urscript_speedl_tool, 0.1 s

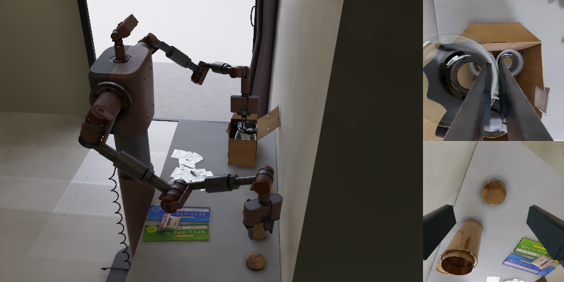R 186 1171 1098, 0 100 0, -92 0 -39, 78. L 172 1169 1853, 0 97 -25, -99 3 13, 6. Camera 1356, 0 56 83, 100 0 0

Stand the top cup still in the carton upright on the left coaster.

speedl(in_tool([0.016, 0.011, 0.000, -0.02, 0.01, 0.01]), a=5) # right
rq_move(0) # right
speedl(in_tool([-0.011, 0.007, 0.014, 0.00, 0.00, 0.00]), a=5) # left
rq_move(255) # left
